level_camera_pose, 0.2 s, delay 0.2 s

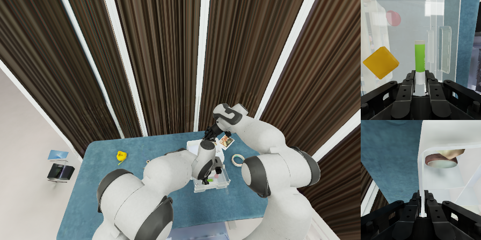R 138 862 662, -62 78 -7, 14 2 -99, 5. L 116 949 423, 1 100 -8, 13 -8 -99, 15. Camera 1103, -2 71 70, 100 2 0
R535715416438578493514502401005 L529737356501600492513492401015

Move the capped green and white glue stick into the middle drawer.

R535717415439579492514500401000 L529729356500600499514499401000
